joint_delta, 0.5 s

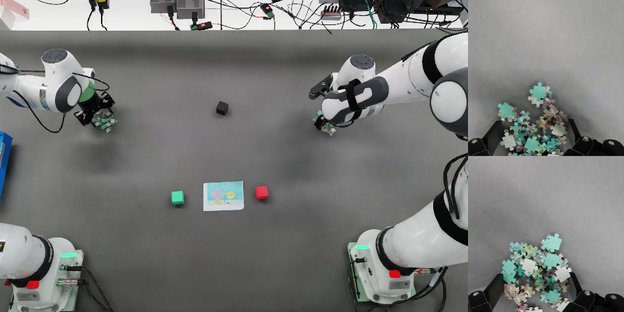R joints 7 24 3 -135 -4 158 -25, 498 -426 7, 0 1 -100, 63 -77 0, 80. L joints -1 28 -5 -128 6 156 -56, 532 459 4, -1 0 -100, 70 -71 0, 81. Camera -80 -29 1024, 40 -3 -92, -3 -100 2

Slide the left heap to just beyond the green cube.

R503498497499500500500493 L500500500500500500500492
